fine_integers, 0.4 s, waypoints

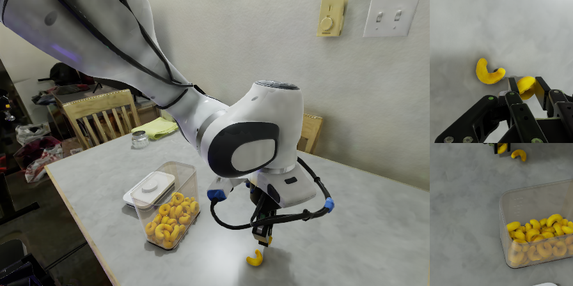R 594 -280 40, -1 1 -100, 96 29 0, 27. Camera 295 -442 464, 62 63 -47, 68 -73 -7
59351,-27970,3956,-18597,-25186,-60,2677

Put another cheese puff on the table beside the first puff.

60235,-28136,2411,-18577,-25306,31,2760
